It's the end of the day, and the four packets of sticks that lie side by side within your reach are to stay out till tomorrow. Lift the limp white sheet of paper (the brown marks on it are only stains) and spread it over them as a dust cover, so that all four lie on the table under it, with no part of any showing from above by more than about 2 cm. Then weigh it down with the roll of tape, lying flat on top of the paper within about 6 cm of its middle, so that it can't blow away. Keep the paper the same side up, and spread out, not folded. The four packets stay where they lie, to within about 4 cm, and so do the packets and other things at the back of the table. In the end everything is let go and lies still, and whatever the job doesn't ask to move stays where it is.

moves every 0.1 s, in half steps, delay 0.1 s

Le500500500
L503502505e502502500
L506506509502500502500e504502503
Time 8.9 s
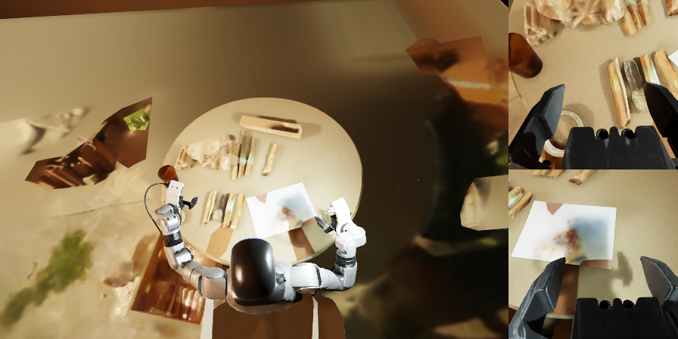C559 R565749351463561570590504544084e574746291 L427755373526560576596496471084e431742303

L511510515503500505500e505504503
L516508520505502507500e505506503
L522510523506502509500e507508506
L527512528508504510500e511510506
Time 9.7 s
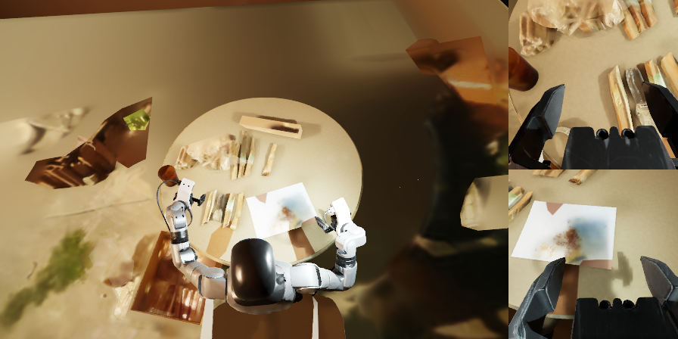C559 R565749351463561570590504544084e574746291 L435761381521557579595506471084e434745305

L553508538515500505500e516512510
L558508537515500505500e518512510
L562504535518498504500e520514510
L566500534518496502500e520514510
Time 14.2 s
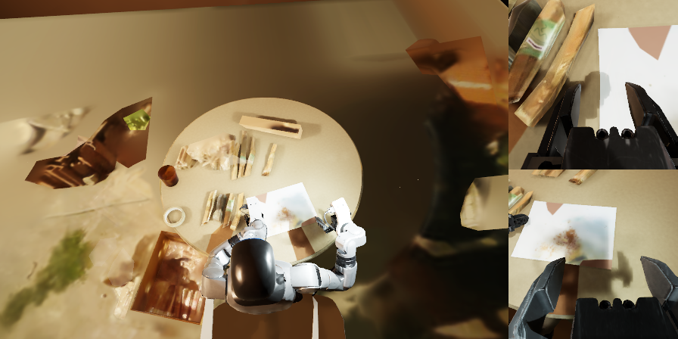C559 R565749351463561570590504544084e574746291 L492791367478569569595500531041e464758310

L498528502500500502492
L498524500
L498518498
L496518499
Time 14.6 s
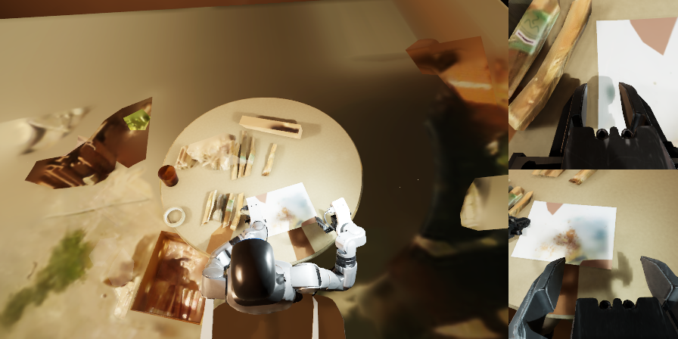C559 R565749351463561570590504544084e574746291 L493794367478569569595500530034e464759309

L496520499
L496522499
L496516497e509510488
L496510497500500502465e508508489
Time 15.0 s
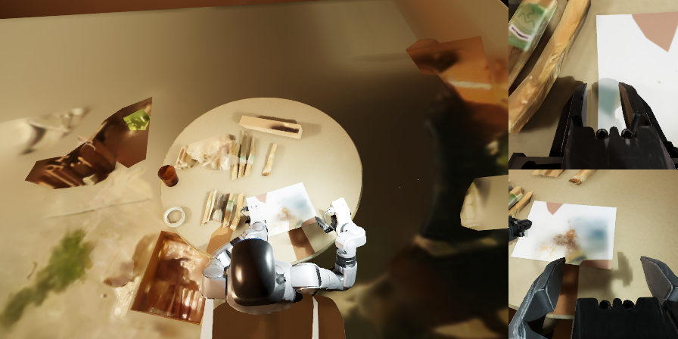C559 R565749351463561570590504544084e574746291 L493797367478569569595500531034e465759308

L494504499499500504466
L492506498499500504480
L494506499499498504492
L494504499500498502492
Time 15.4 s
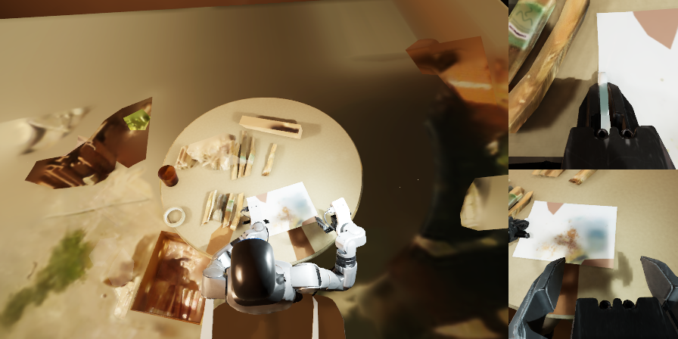C559 R565749351463561570590504544084e574746291 L493797367478569569595500530008e466760308

L494504499500498502492
L496504499
L496502497
L496502497
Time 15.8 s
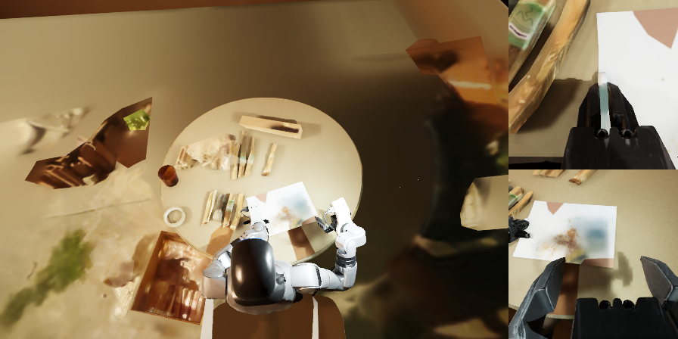C559 R565749351463561570590504544084e574746291 L493797367477568569595500531008e466760307

L498502498
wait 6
L491460502500508500492
L485418505500516500492
L475394511501524496492
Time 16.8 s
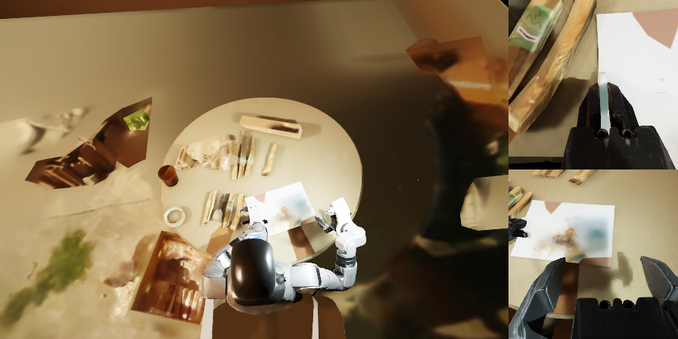C559 R565749351463561570590504544084e574746291 L490794367476568569595504530008e463759308

L470394514502528492492
L456418515502526492492
L449436518502524492492
L453448519502522492492
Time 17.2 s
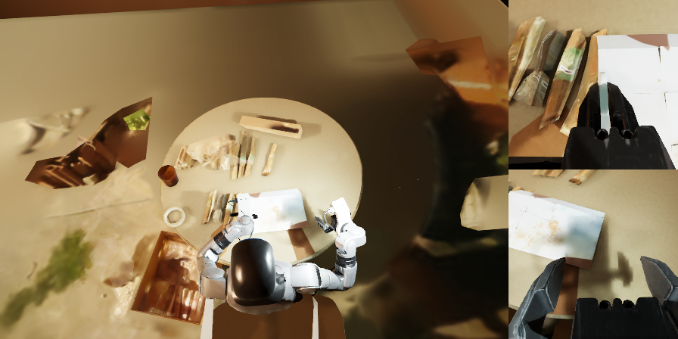C559 R565749351463561570590504544084e574746291 L480780369484569571598504518008e451754310

L451454520502522492492
L446460524502522492492
L442462525502522492492
L437468526504522493492
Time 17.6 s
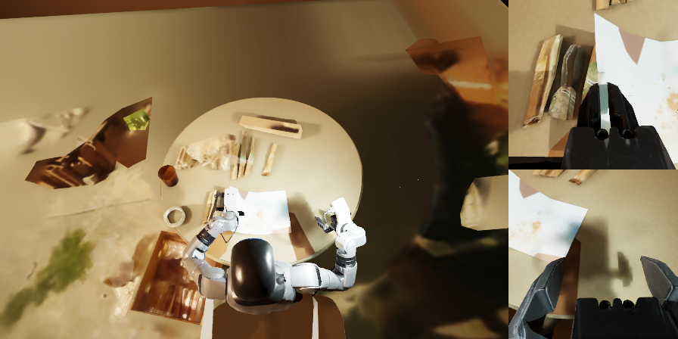C559 R565749351463561570590504544084e574746291 L469775372494570571600504506008e440748309

L432476525504520493492e461468482
L431476527504518493492e469470483
L424484529505514495492
L419492528505510497492
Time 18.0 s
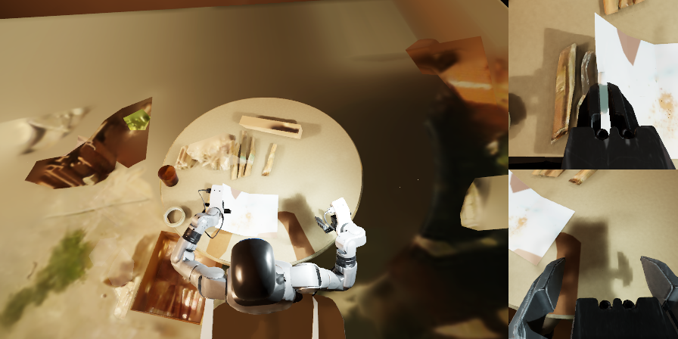C559 R565749351463561570590504544084e574746291 L457774374505571570600500493008e432742305

L424492529507508497492
L426504530507506497492
L426514530507504497492
L429514526506500499492
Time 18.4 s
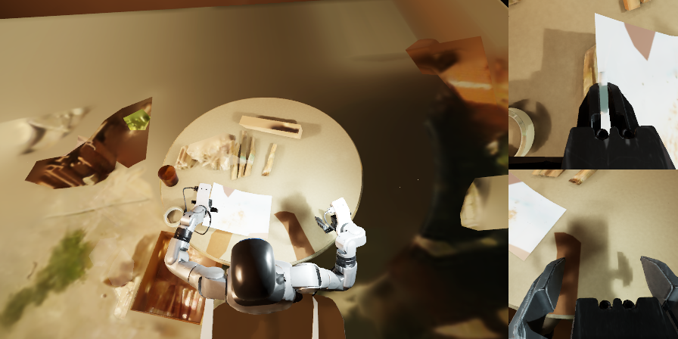C559 R565749351463561570590504544084e574746291 L444778377510571570599499487008e429738304

L434522525506498499492
L440524524506498499492
L446524524508498500492
L461508519508500500492
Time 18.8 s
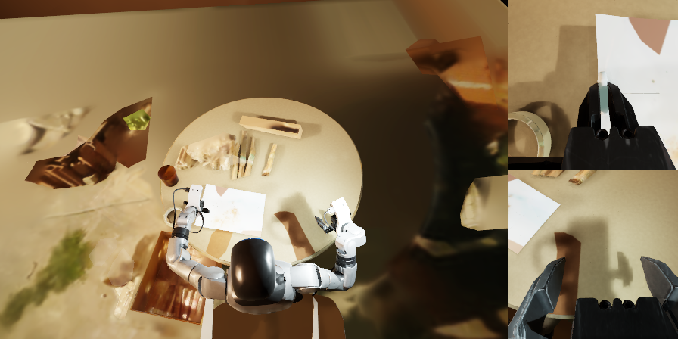C559 R565749351463561570590504544084e574746291 L433786379510571569599498488008e431739305

L472506517506500499492
L478504516506500499492
L479506514506498499492
L479502514506498499492
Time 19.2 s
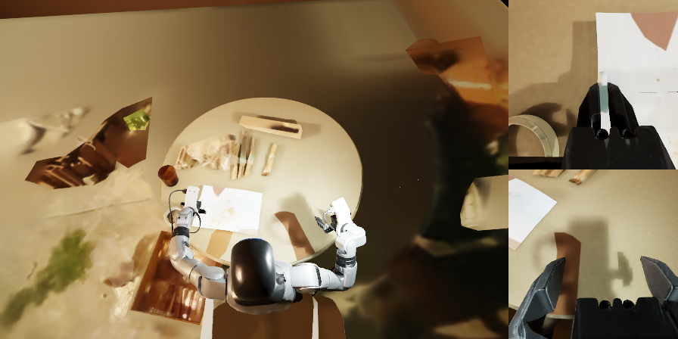C559 R565749351463561570590504544084e574746291 L430790380510571570599499487008e433740307

L485498515506498499492
L485496513506498499492
L485496513506500499492
L487494514506500499492
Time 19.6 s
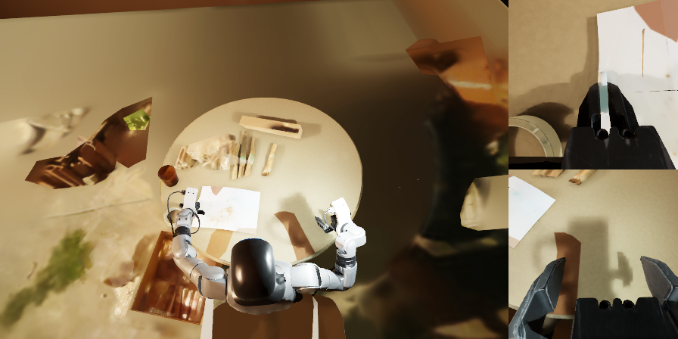C559 R565749351463561570590504544084e574746291 L428794381510571570599499488008e435741309

L487496514506500499492
L490490510
L492486511
L494482511
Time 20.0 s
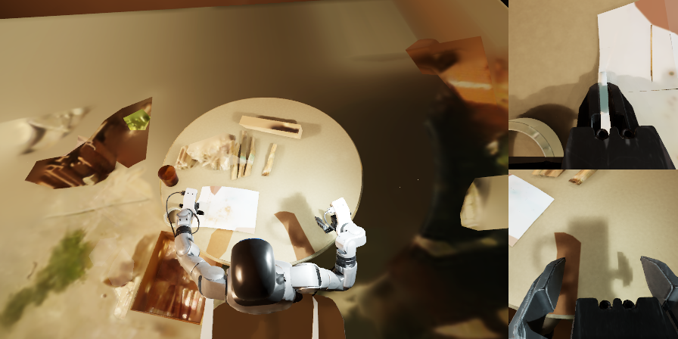C559 R565749351463561570590504544084e574746291 L427795381510570570599499488008e437742311

L494484509
L498482512
L500482512
L496486507
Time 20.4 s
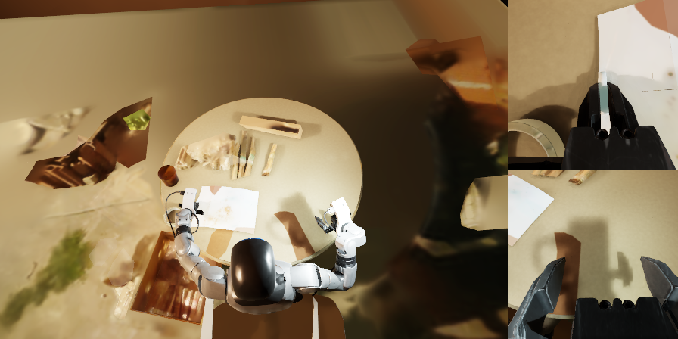C559 R565749351463561570590504544084e574746291 L427794382510570571599499487008e437741311

L497492504
L499494504
L499494504
L500498502
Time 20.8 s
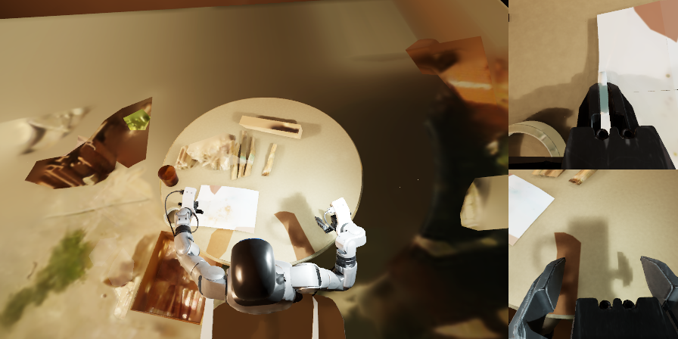C559 R565749351463561570590504544084e574746291 L426793382510569572599499487008e437741312

hold
hold
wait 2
L500500500500500500526
L500500498500500500526
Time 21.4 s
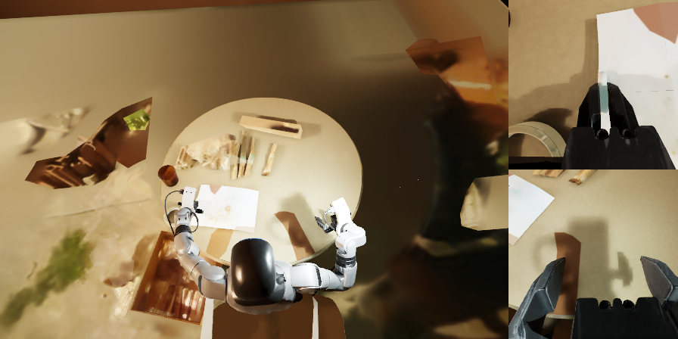C559 R565749351463561570590504544084e574746291 L426793382510569572599499487011e437741312

L500500498500500500519
hold
L498504498
L498504498
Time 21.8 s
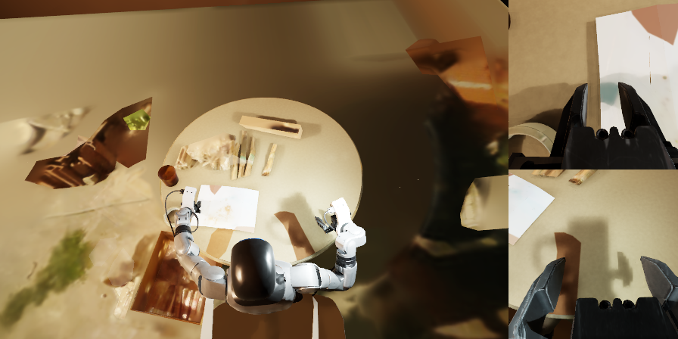C559 R565749351463561570590504544084e574746291 L427793383510568572599499487033e437741311

L496502497
L484476487496494501500
L471454473492488500500
L467456464490484498500
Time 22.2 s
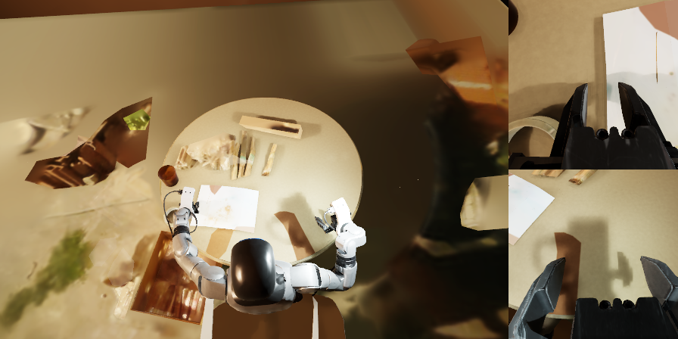C559 R565749351463561570590504544084e574746291 L421790380505571570600502492033e434740309

L477474465491484494500
L478488469493486494500
L478494477495488495500
L481500482495490497500
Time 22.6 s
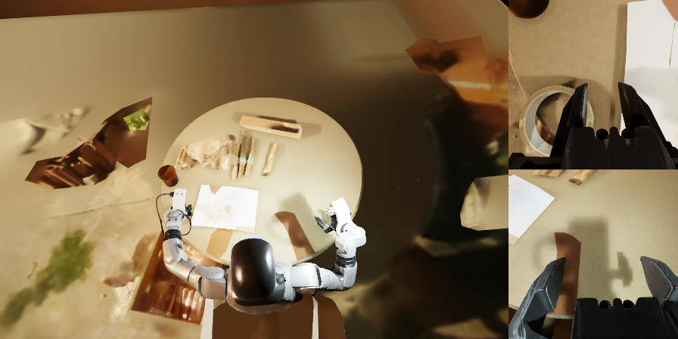C559 R565749351463561570590504544084e574746291 L416787374500575567600500500033e429737303

L481504482496490497500
L481504484496492499500
L486502489498494498500
L488502491498494498500
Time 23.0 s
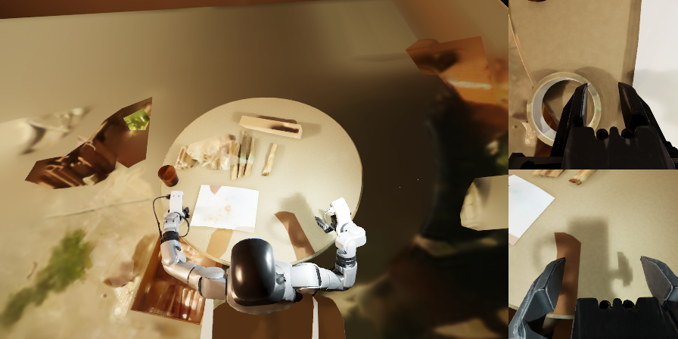C559 R565749351463561570590504544084e574746291 L414788371497576564600500504033e428736302

L484502489498492498500
L482502488498492500500
L484502489498494500500
L489500494
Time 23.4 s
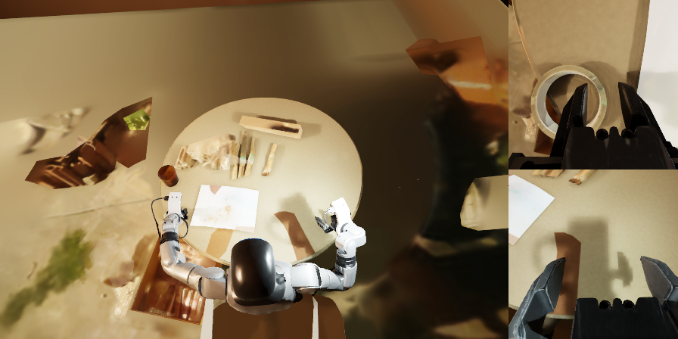C559 R565749351463561570590504544084e574746291 L412789369496577563600500507033e427736301

L493500496
L495500497
L496498499
L496498499
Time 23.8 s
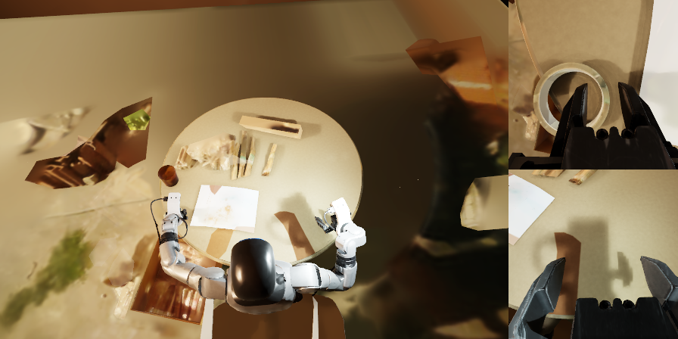C559 R565749351463561570590504544084e574746291 L411789368495578563600500508033e427736301

L496498499
hold
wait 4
L502514500
L504524501
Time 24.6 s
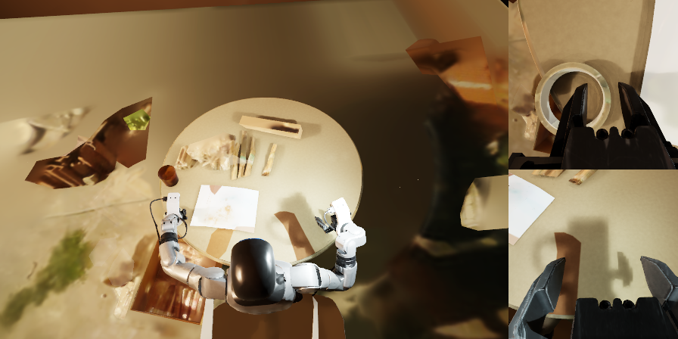C559 R565749351463561570590504544084e574746291 L411789368495578563600499509033e427737301

L504528501
L504524501
L504518501
L504516501
